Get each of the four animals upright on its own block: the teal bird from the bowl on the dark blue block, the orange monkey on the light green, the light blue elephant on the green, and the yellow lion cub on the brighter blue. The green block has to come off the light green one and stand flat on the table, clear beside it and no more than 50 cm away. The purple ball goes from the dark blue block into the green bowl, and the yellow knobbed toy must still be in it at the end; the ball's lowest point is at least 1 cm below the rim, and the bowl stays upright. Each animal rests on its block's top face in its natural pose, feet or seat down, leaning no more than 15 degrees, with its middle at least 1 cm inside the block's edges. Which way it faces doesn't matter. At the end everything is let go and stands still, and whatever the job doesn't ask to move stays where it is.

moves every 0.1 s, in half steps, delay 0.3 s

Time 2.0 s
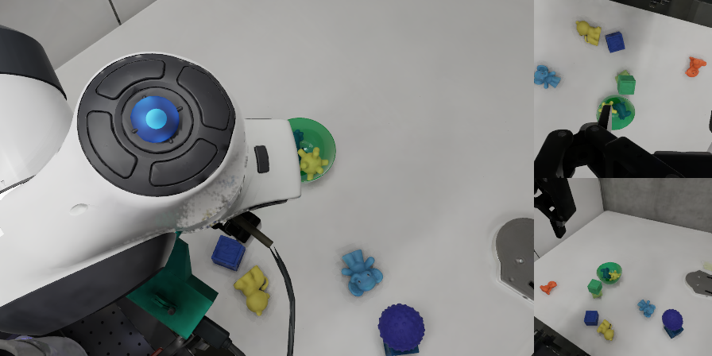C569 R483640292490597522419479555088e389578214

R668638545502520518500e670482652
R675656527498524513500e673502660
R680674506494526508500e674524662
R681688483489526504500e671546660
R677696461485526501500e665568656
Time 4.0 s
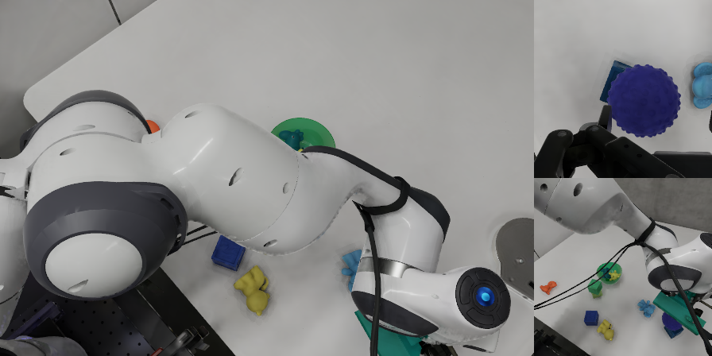C569 R562736266498600500454499589088e463608284

R512496498
R510498499
R506500500
hold
hold
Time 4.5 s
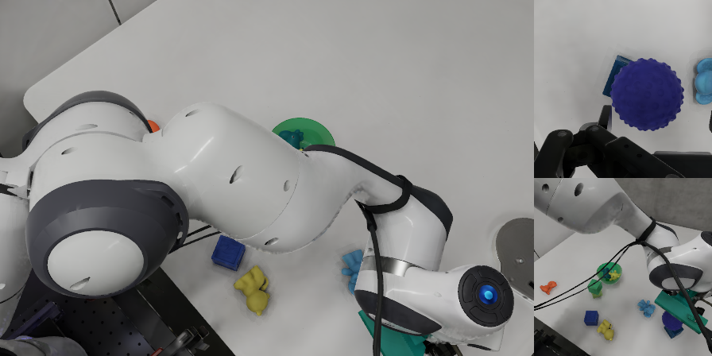C569 R563735266499600500453500588088e464609285

hold
hold
hold
hold
R499524498
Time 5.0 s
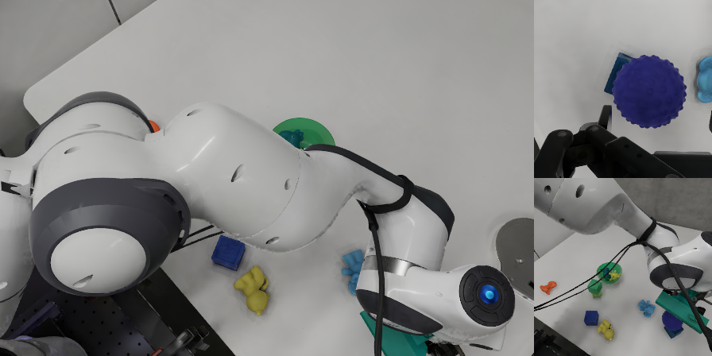C569 R564736266500600500452500588088e464610285

R499546498
R501560496500502500500
R503558497
R509554495
R512544498
R512536498
R511530500
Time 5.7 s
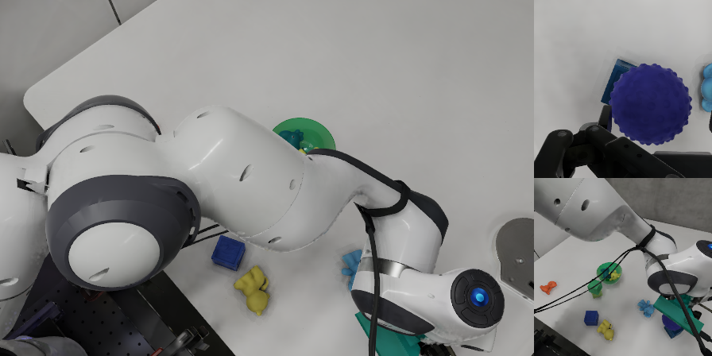C569 R563742265499600499453500588088e465613286

R511526500
R511524500
R511524500
R509524501
R509520501
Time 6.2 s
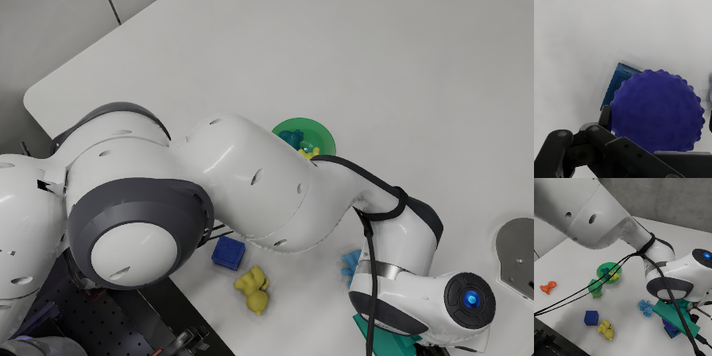C569 R563748265499600499453500588088e467617287

R507514502
R508510504
R508506504
R508504504
R507504502
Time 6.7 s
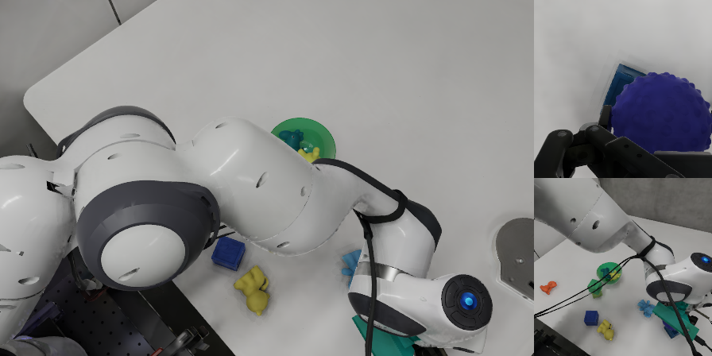C569 R563751265499600499453501588088e468619287

R507504502
hold
hold
R500496500
R498496501
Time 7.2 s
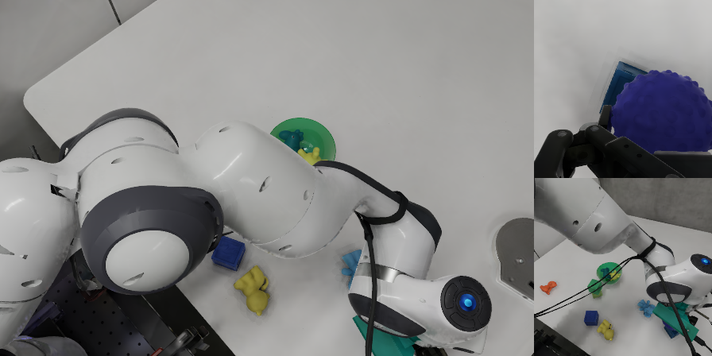C569 R564752265500600500453500588088e469619286

R496496501
R496496501
R496496501
R496496501
R496496501
R496496499
R496498499
R493500498
R493500498
R493500498
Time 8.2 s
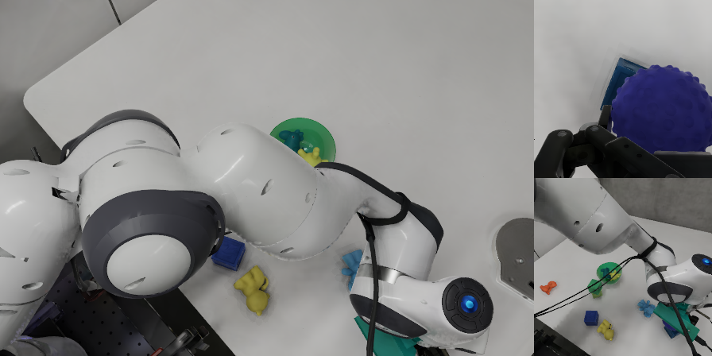C569 R565752265500600500453500588088e470619286

R496500499
hold
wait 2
R499500498498500501460
R500500500498500501460
R500500500500500500460
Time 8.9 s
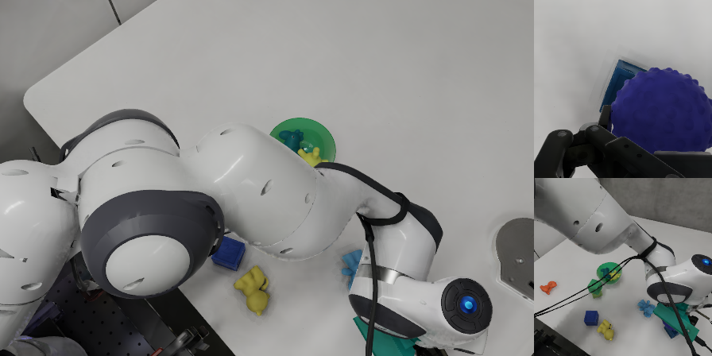C569 R564752265500600500453500588088e469619286

R499504498500502500460
R499504498500502500460
R499504498500502500460
R500502500
R500502500
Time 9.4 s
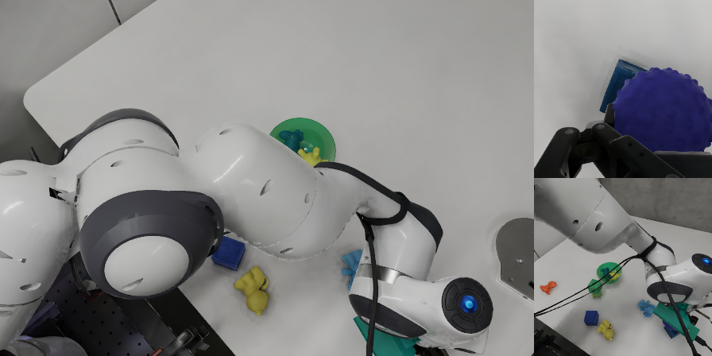C569 R564751265500600500453500588080e469618286

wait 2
R500482500
R500460500
R479436520500498500490
R458416544501492502490
R437430567501490502490
R424452578501490504490
R417474576501490502490
R437486550498494501490
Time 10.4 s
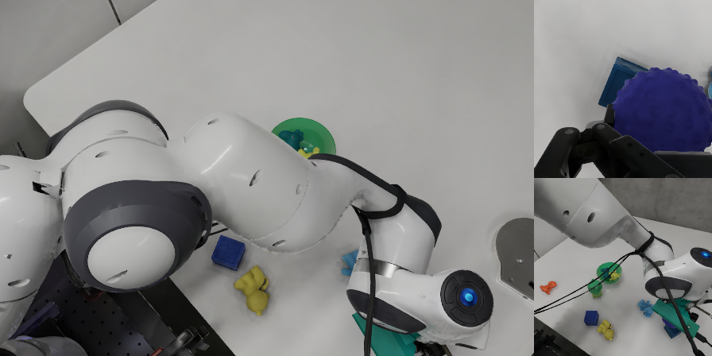C569 R563746267501600500451501587080e466615287

R443494543497494499490
R446498545497494499490
R443500554499492498490
R455496548501494497490
R453498555501494497490
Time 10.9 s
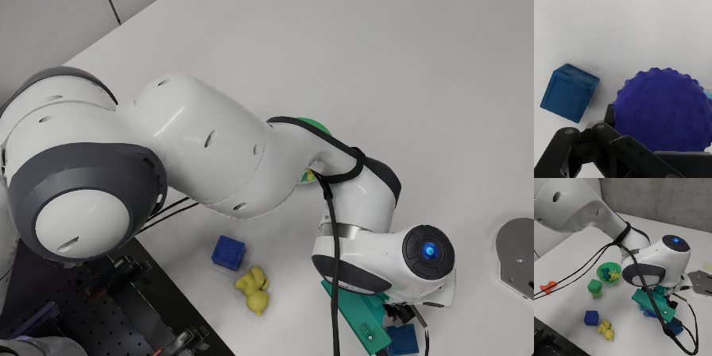C569 R550744281499600500446499584080e456608292

R450500558501494497490
R445504566503494497490
R458500555503496497490
R456504556503496497490
R455506558503494497490
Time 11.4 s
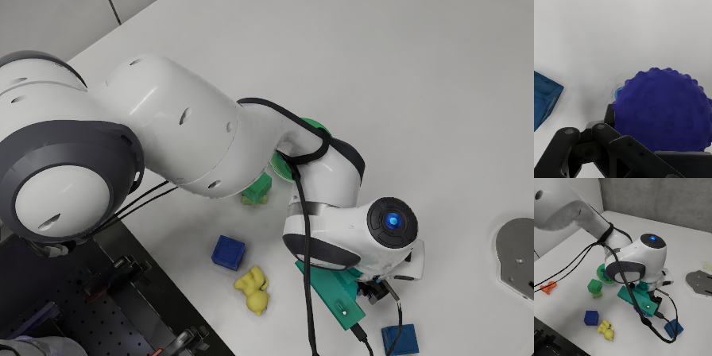C569 R539746290498600499442500581080e450606295

R449508565503494497490
R460504554503496497490
R458510555503496497490
R457516558503494497490
R455520558503494497490
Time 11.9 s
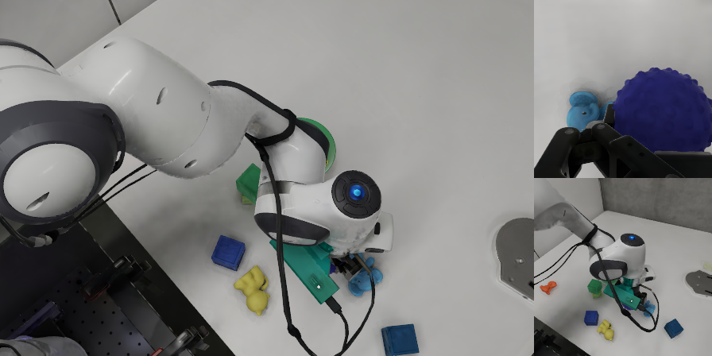C569 R529750301498600499437500578080e445605298

R463516551503496497490
R478524535
R493530522501498496490
R502536512
R509538507
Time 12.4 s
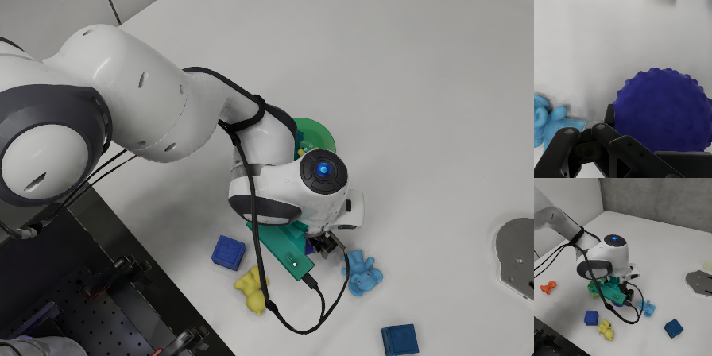C569 R519754311498600499434499575080e441605301

R513536506
R518532509
R520528510
R523524511503496497490
R524524513503496497490
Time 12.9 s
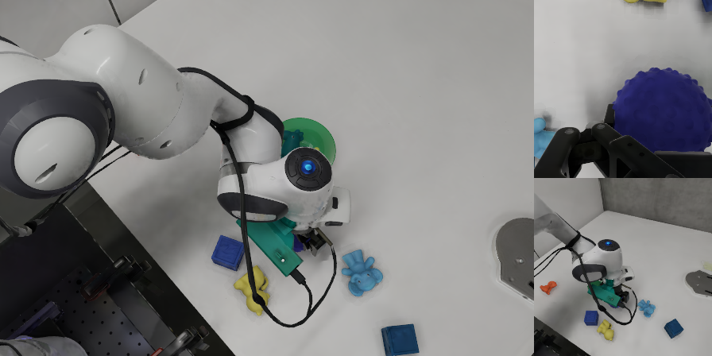C569 R515760313498600498434500575080e440608303

R524524513503496497490
R523520511503496497490
R525514510
R524510508
R524506508
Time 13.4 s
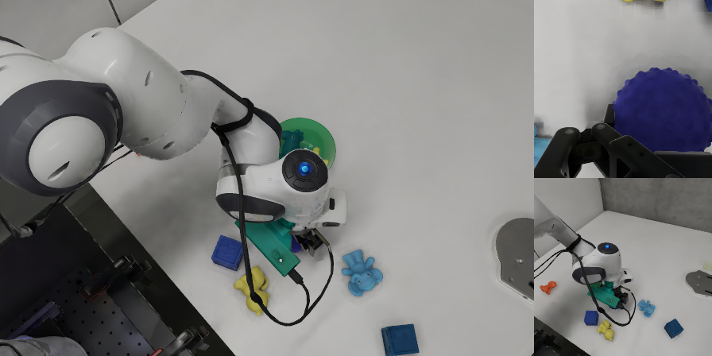C569 R514763313498600498433500575080e441610304

R524506508
R524506508
R522506507
R514506504
R507504502
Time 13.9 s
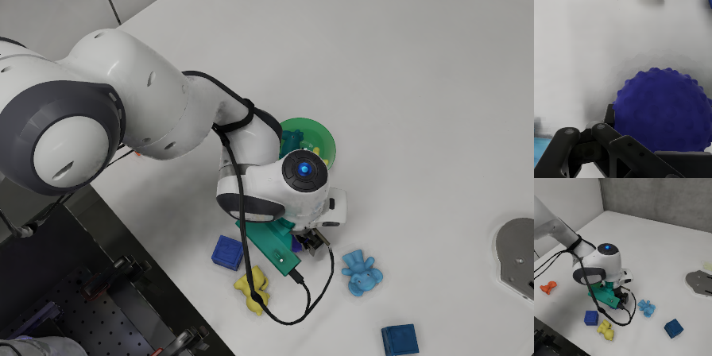C569 R515764314499600499433500574080e442611305

hold
hold
hold
R499500503500500500514
R499500503500500500507
